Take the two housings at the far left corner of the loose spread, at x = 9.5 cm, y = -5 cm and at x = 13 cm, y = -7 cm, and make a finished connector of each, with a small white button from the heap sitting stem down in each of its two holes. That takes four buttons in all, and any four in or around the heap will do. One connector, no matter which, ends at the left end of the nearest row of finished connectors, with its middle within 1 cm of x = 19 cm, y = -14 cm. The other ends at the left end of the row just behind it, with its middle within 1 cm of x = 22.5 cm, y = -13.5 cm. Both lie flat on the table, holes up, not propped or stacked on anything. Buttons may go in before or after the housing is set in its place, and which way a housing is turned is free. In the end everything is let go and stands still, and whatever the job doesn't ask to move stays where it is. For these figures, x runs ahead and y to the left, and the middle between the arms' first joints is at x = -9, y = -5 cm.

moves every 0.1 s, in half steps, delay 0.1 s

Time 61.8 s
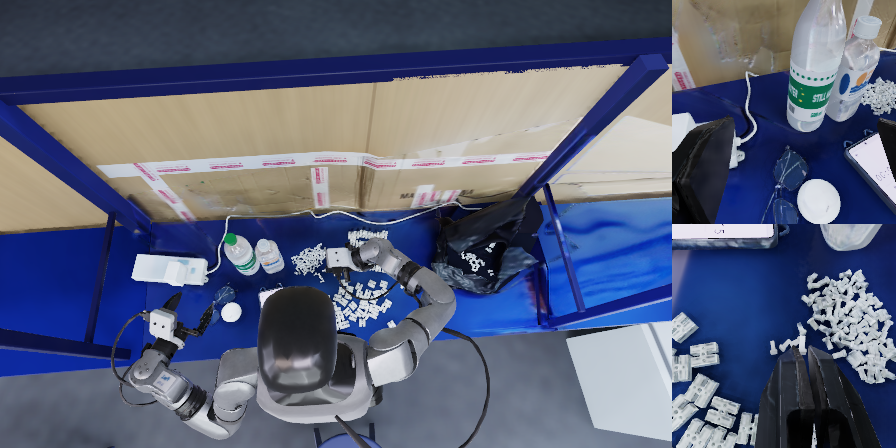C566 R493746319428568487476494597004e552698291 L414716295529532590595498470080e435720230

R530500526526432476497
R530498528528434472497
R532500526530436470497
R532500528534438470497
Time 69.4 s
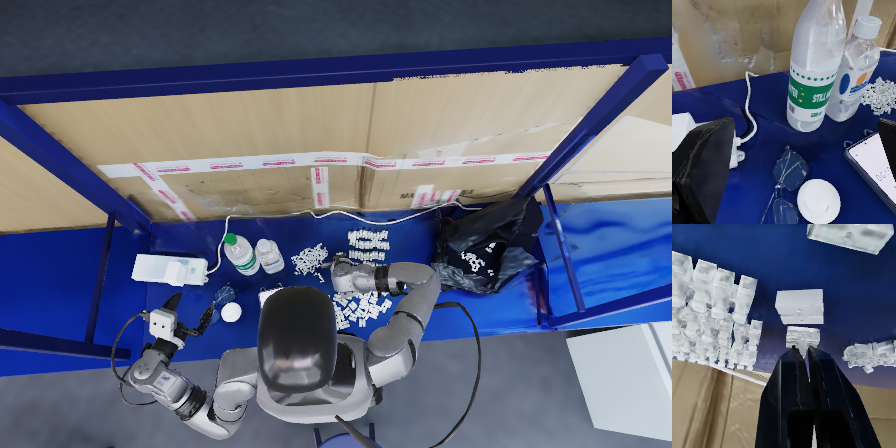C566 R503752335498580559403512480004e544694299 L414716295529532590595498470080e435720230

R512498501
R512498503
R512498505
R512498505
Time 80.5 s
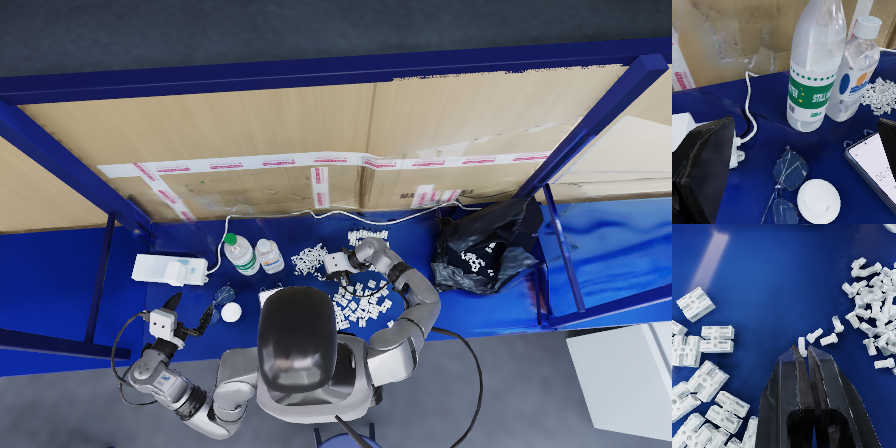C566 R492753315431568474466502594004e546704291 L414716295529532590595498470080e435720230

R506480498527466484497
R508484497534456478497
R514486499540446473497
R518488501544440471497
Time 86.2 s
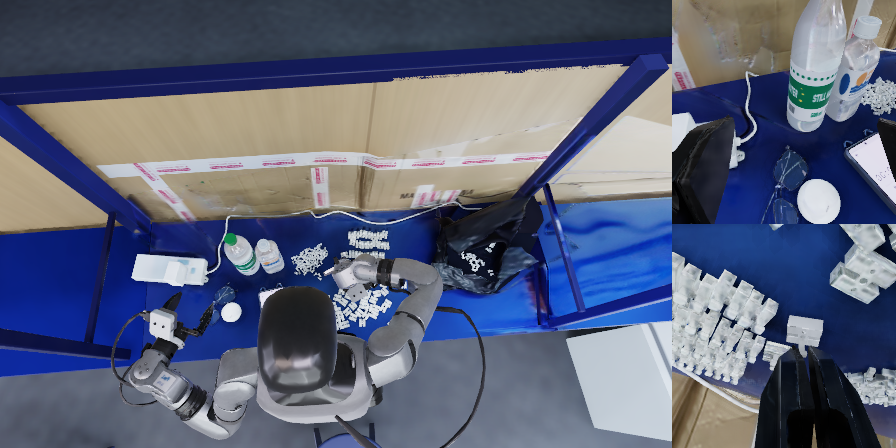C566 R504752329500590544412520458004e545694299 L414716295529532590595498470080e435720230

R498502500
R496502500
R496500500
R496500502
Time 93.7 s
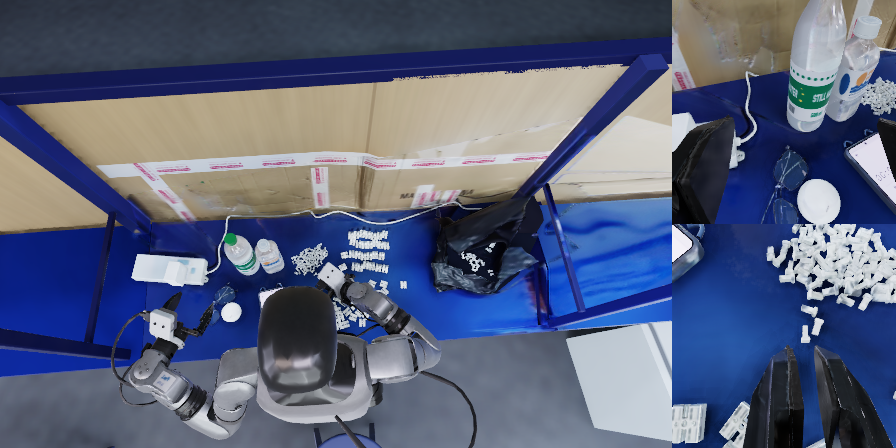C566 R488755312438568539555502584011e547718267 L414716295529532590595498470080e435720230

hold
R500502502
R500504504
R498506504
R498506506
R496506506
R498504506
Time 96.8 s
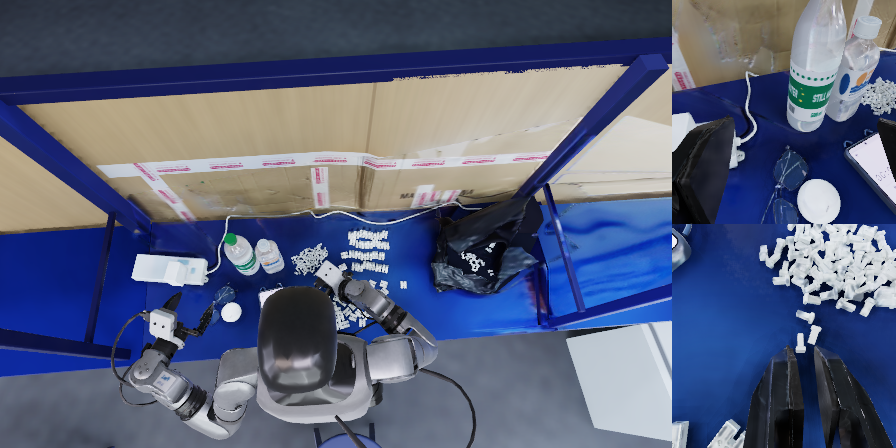C566 R486757314438568538554502584011e546718269 L414716295529532590595498470080e435720230

R496500506
R496500506
R498500504
hold
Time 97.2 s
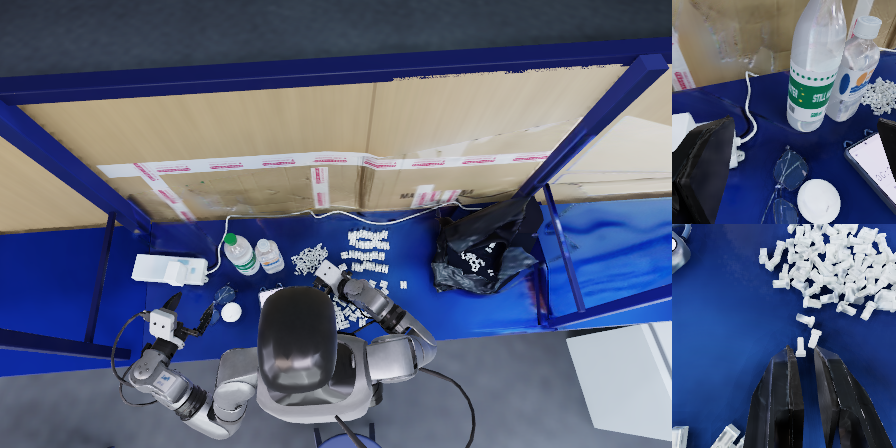C566 R486757315438569538554502584011e545718270 L414716295529532590595498470080e435720230

hold
hold
R498500502502500502489
R498500502502500502489
hold
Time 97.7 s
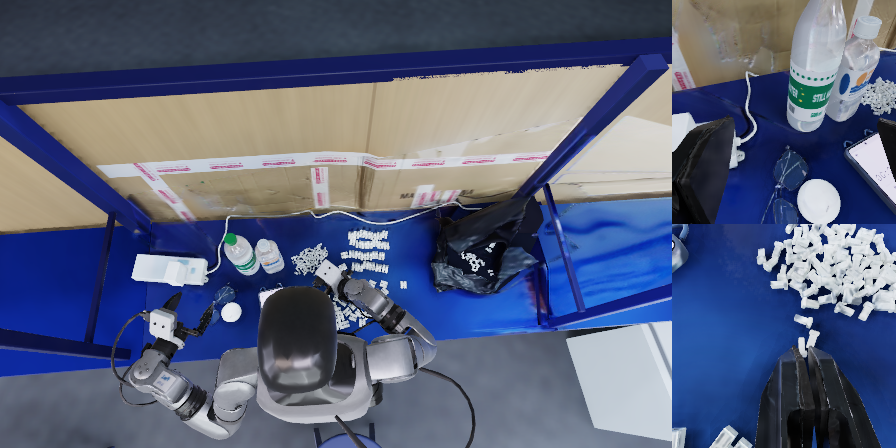C566 R486757315438568539555502584004e545718270 L414716295529532590595498470080e435720230

hold
hold
R500494496
R502488496
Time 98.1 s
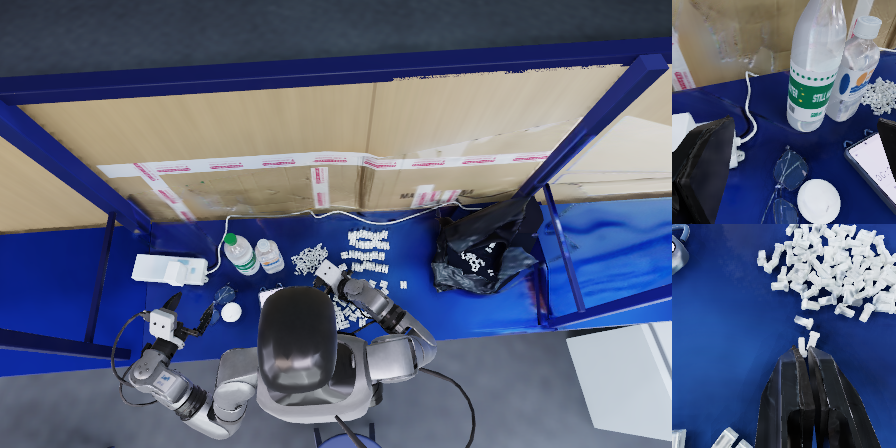C566 R486757315438568539555503584004e545718269 L414716295529532590595498470080e435720230

R508478495
R514474495
R512480497
R506488500
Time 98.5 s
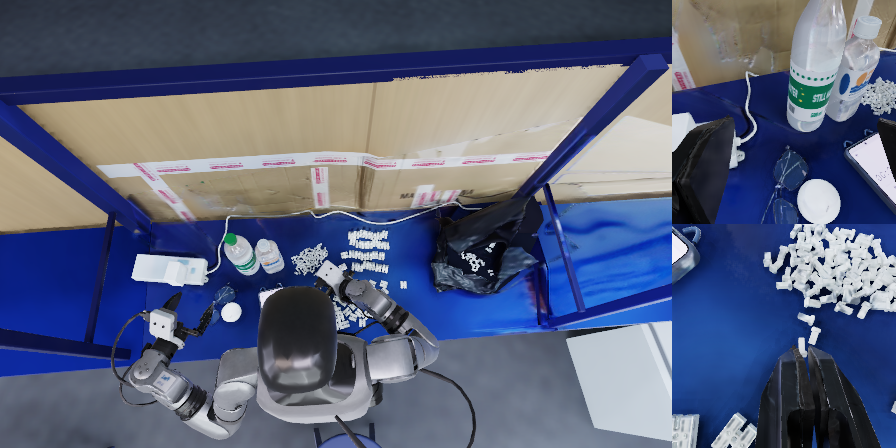C566 R487755314437568538554503584004e547718269 L414716295529532590595498470080e435720230

R504494504
R504496504
R504498504
R502498502
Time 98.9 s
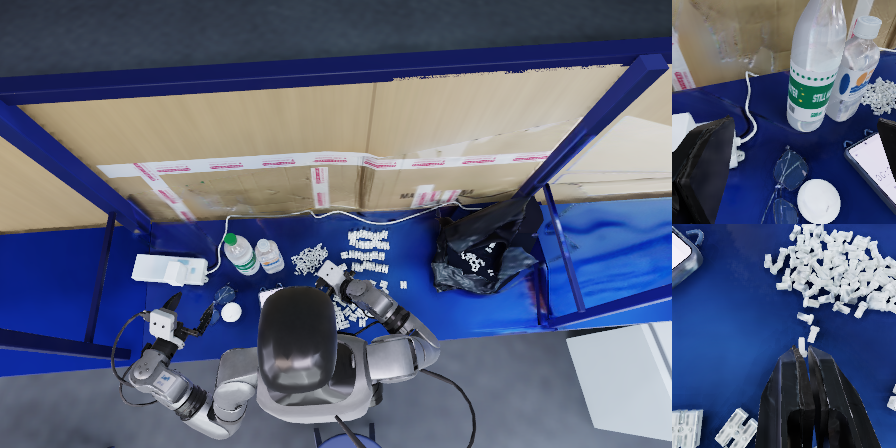C566 R487754314437568538554503584004e547717269 L414716295529532590595498470080e435720230

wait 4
R500490500500488500497
R502482500500476500497
R502478500502458500497
R500478498502446500497
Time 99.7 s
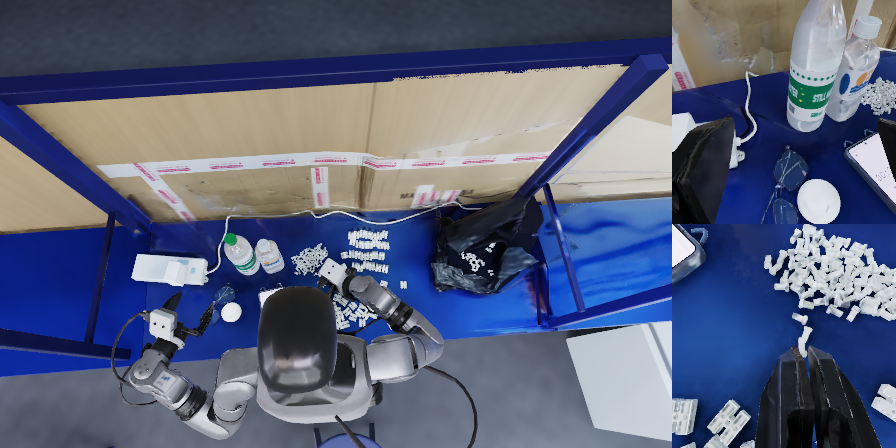C566 R489752314435568533547501589004e549715272 L414716295529532590595498470080e435720230

R504482498506436494497
R506484498509428491497
R514488501513426487497
R520492501515426483497
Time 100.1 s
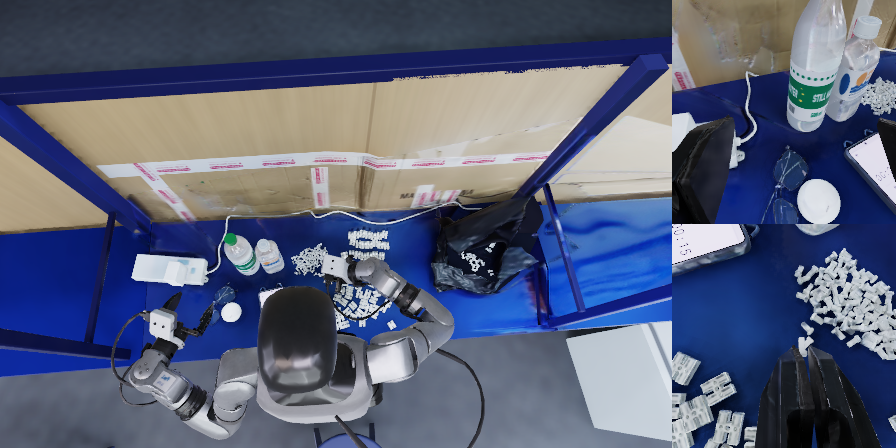C566 R490747315428569508509497600004e553707281 L414716295529532590595498470080e435720230

R524496504519428479496
R526498508524428478496
R527502510526430476497
R529504512528432474496
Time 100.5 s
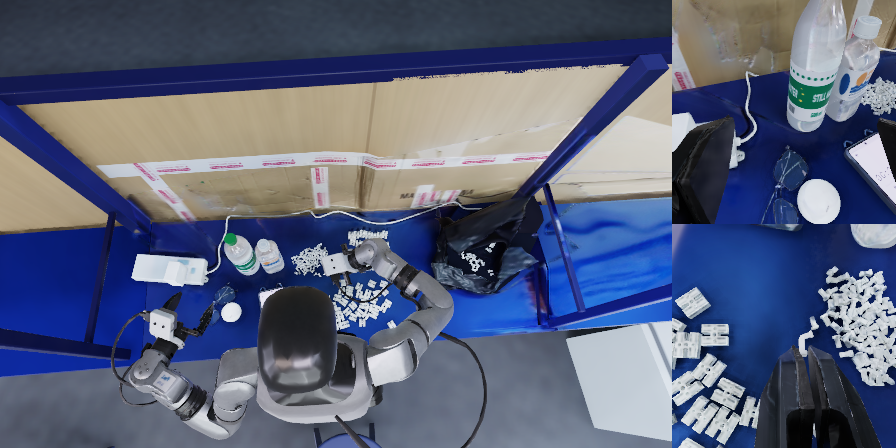C566 R494745317437577486464487592004e552701289 L414716295529532590595498470080e435720230

R527504512532434472496
R527504512534434472496
R527504514536436472496
R527506516538438473496
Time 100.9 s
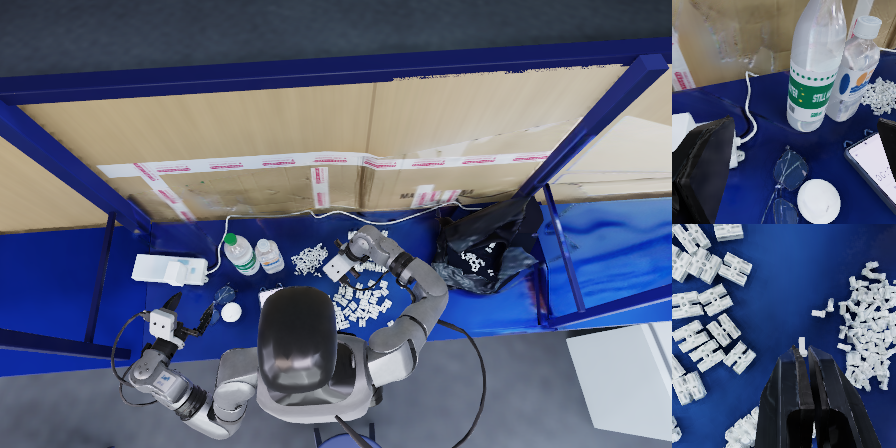C566 R499745319458588480427480566004e548697295 L414716295529532590595498470080e435720230

R525506516540438471496
R523506516542438471496
R519506517544440471496
R517506517546440473496
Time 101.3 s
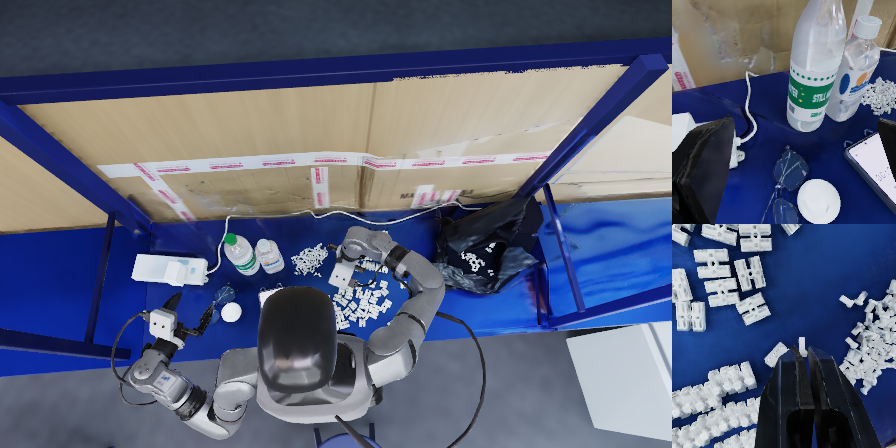C566 R502746322479597490406483529004e546693298 L414716295529532590595498470080e435720230

R515504519548442473496
R515504519548442473496
R515504521550444473496
R513504521552446474496
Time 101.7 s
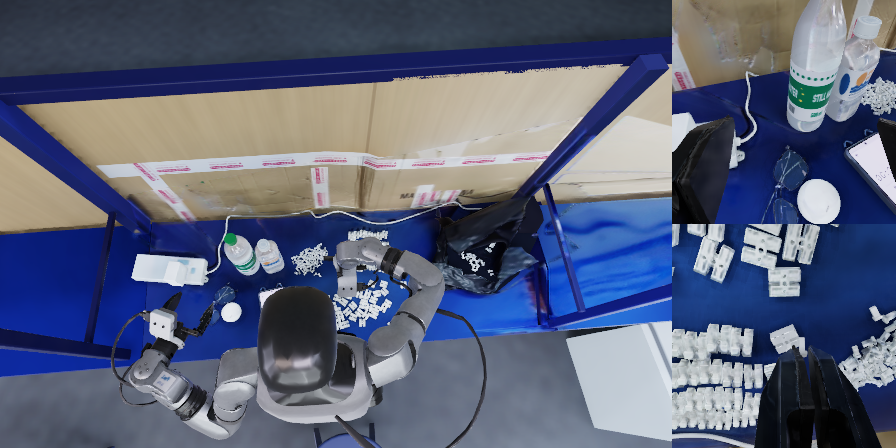C566 R504747324494599511401495490004e546692299 L414716295529532590595498470080e435720230

R509502519550452477496
R509502517544458479496
R507506517533468484496
R507512517527476488496
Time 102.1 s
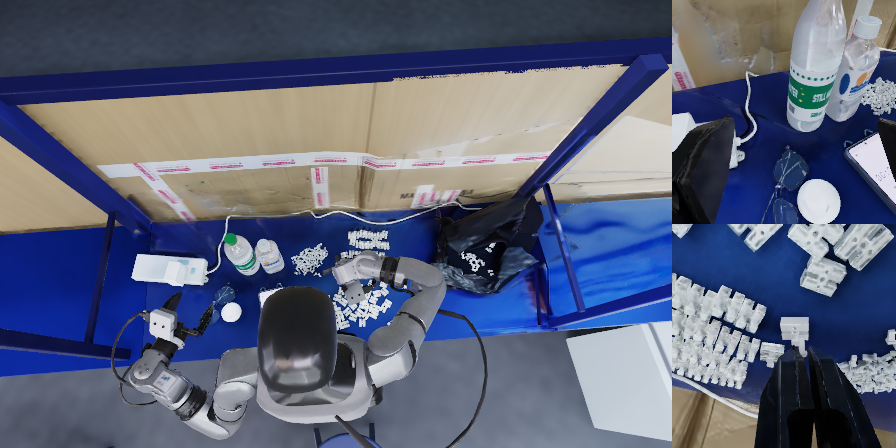C566 R504747325498594535409513462004e547693298 L414716295529532590595498470080e435720230

R507510515517488493496
R503502512510496497496
R501498510
R501498508
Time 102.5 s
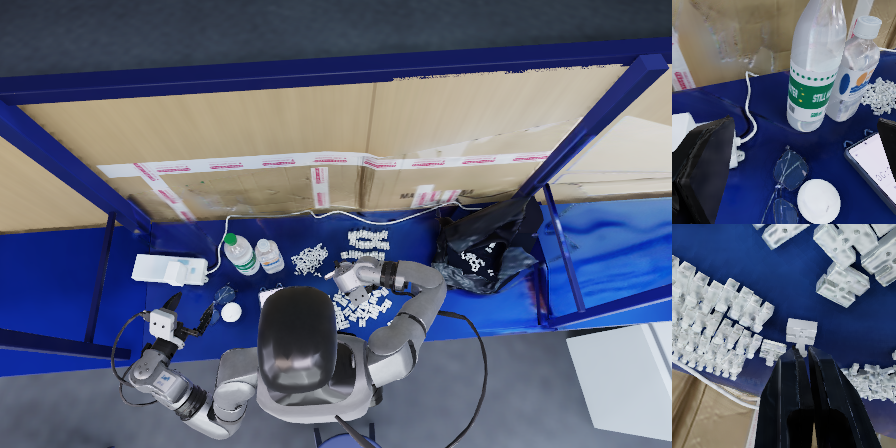C566 R504749326498591542413519455004e547694297 L414716295529532590595498470080e435720230

R501498508
R501496510
R501498508
R502498506
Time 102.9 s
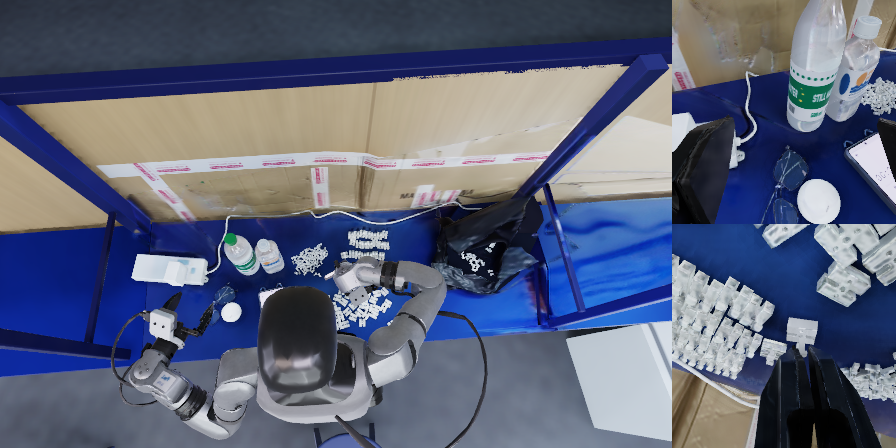C566 R504749326499590543412520456004e547694297 L414716295529532590595498470080e435720230

R500498506
R500498504
hold
hold
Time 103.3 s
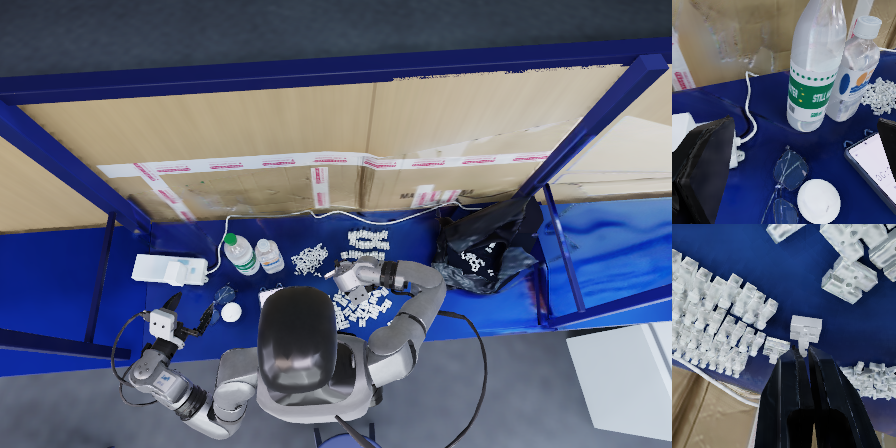C566 R504749327499590543412520456004e547694297 L414716295529532590595498470080e435720230

hold
R500502500
R500506500498498500496
R500508502
R500510500
R498510500
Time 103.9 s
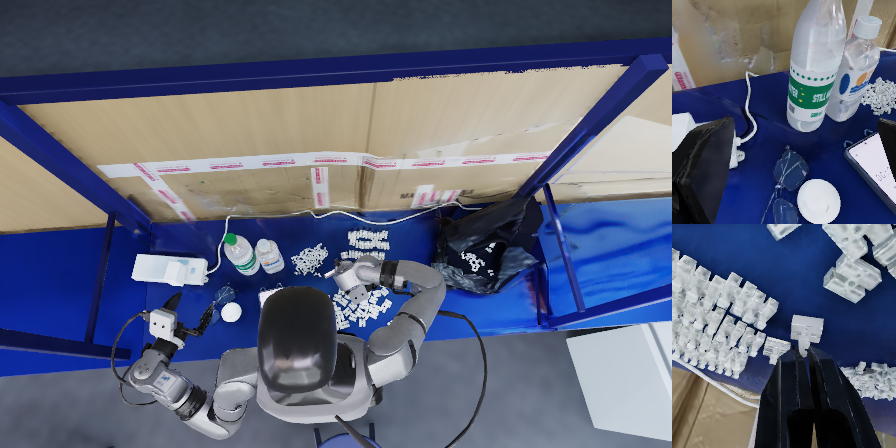C566 R504749327499590543412520456004e547694297 L414716295529532590595498470080e435720230

R498510498
R500508496
R502506496
R502508496
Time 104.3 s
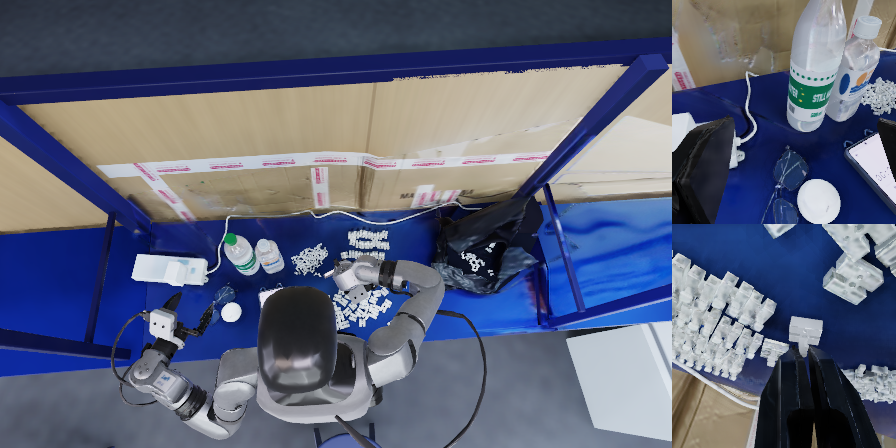C566 R504750328499590544413520456004e546695298 L414716295529532590595498470080e435720230

R502508496
R502508496
R500506494
R500506494
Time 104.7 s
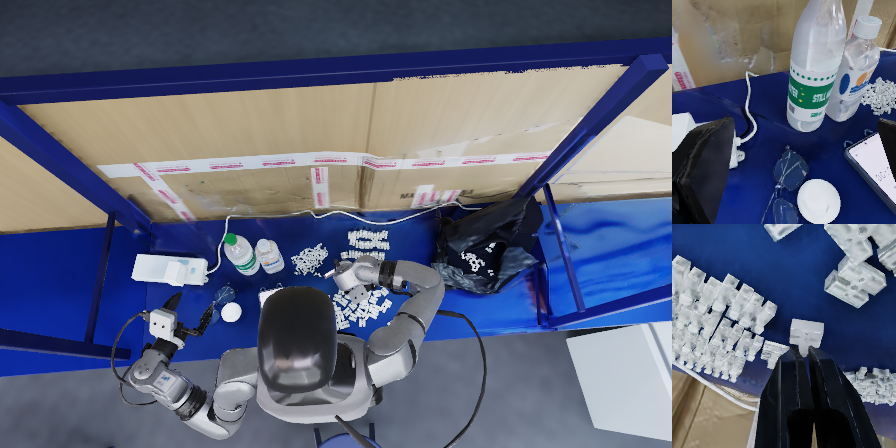C566 R504751328499590543413520456004e546695298 L414716295529532590595498470080e435720230

R500506496
R500508496
R500506496
R500504498
R500504498
R500504498
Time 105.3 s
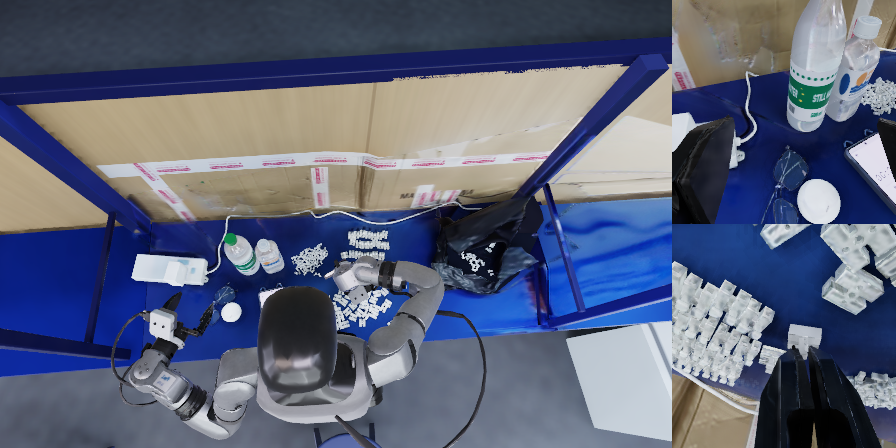C566 R504751327499590543413520456004e546695297 L414716295529532590595498470080e435720230

R500504498
R500500500
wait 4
R500502500
R498502500
R496502502
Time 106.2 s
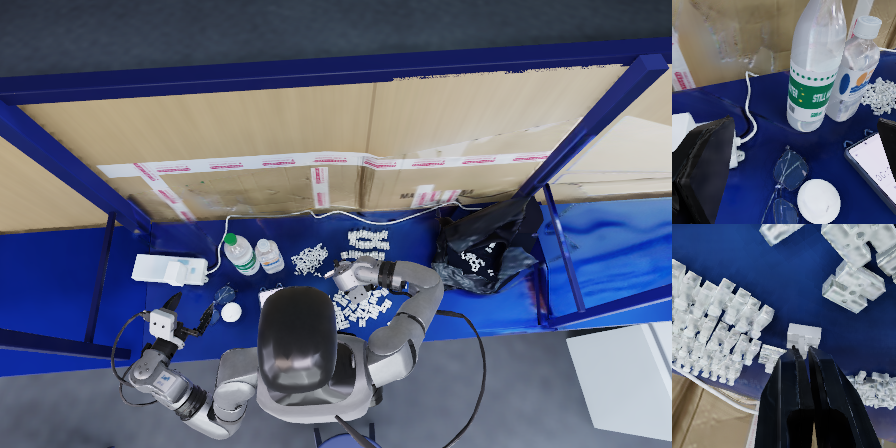C566 R504752328499590543413520456004e546695298 L414716295529532590595498470080e435720230

R496502500
R496500502
R494498502
R494498502
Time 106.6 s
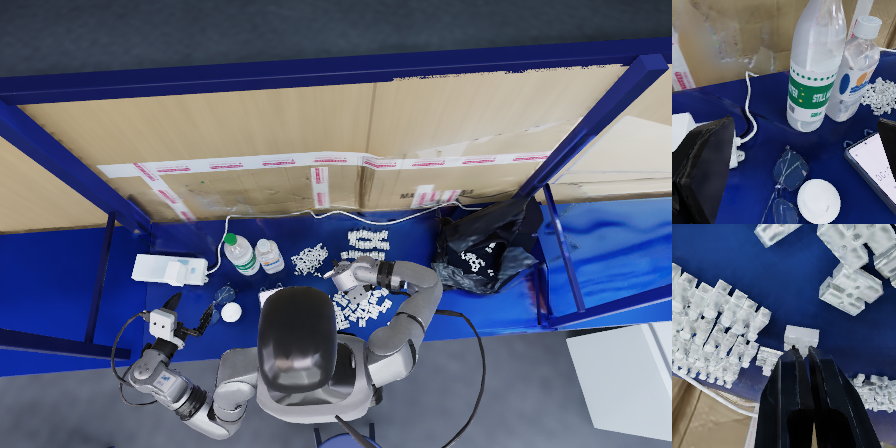C566 R504752328499590543413520456004e545696298 L414716295529532590595498470080e435720230

R494498502
R496498504
R496498502505500512496
R498498502508500523496
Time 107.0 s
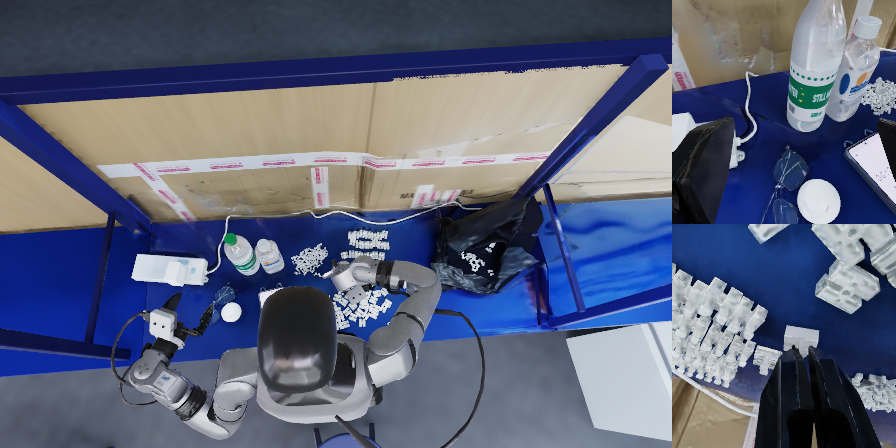C566 R503752328499590543413520456004e545696297 L414716295529532590595498470080e435720230

R496498500512500531496
R496498500512500531496
R496498500512498533496
R496500498512498531496
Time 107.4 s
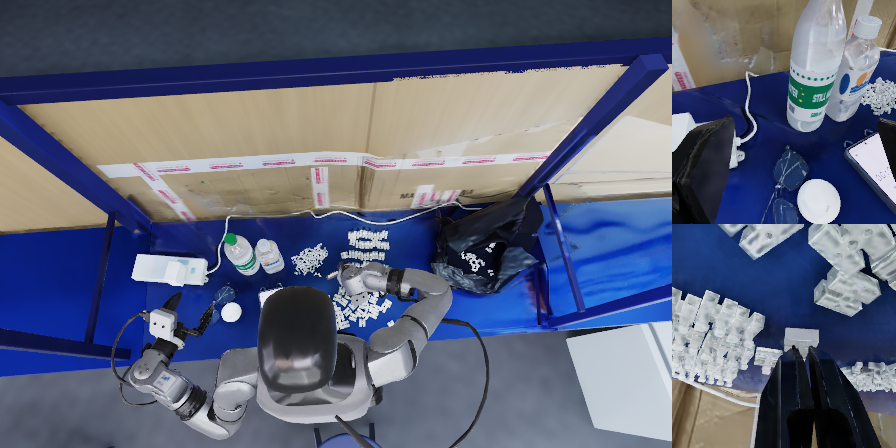C566 R504752328485586548410508457004e551696293 L414716295529532590595498470080e435720230

R496498498509498521496
R496498500503498510496
R496500498
hold
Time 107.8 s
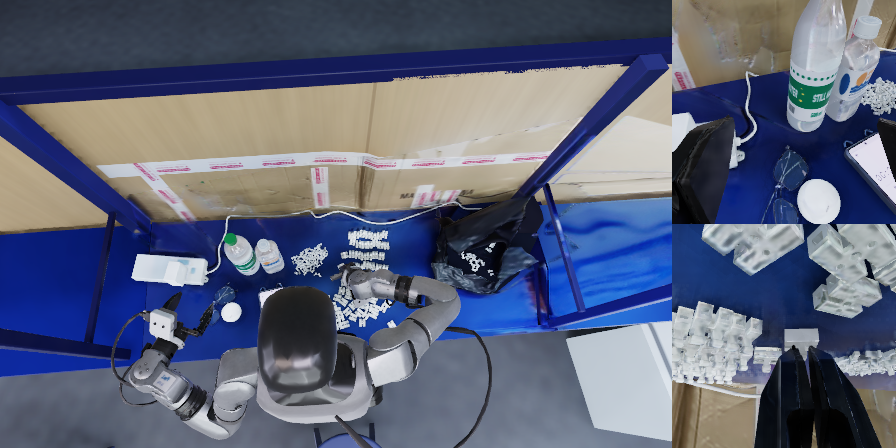C566 R504753328475582551410500457004e554697289 L414716295529532590595498470080e435720230

hold
hold
R504498498
R508498499
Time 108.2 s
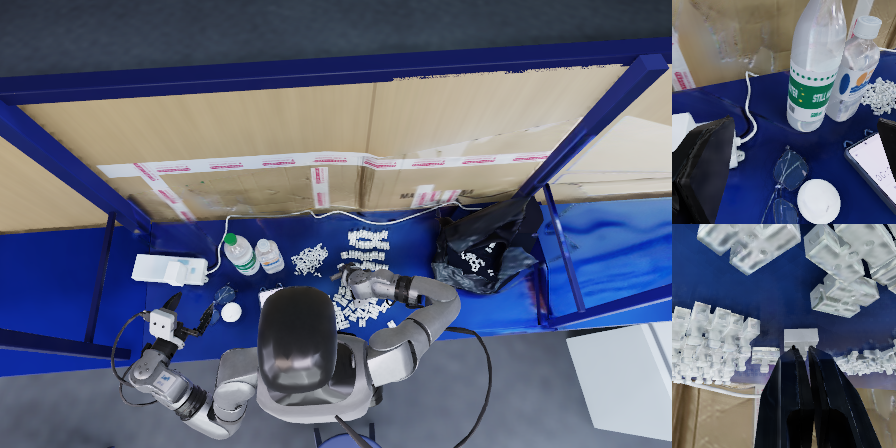C566 R503753327474582551410499457004e555697289 L414716295529532590595498470080e435720230

R510498501
R512498503
R514498503
R514498503
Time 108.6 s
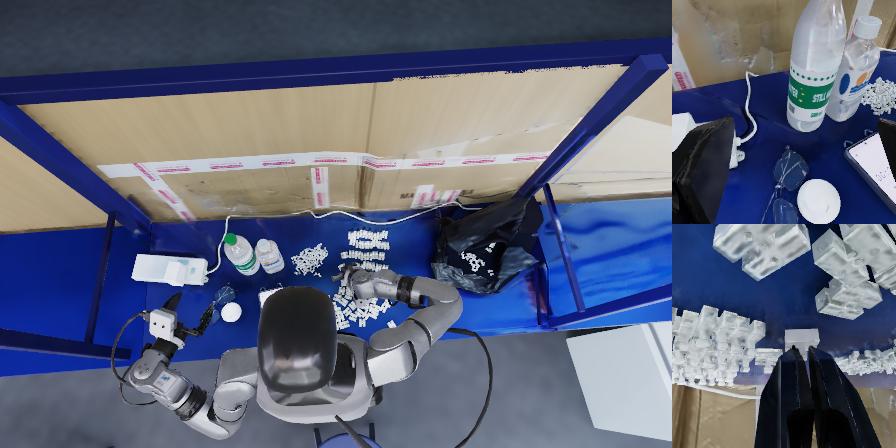C566 R505753327474582550410498456004e556696288 L414716295529532590595498470080e435720230

R514498503
R514498503
R510498505502502498514
R506498502502502498506
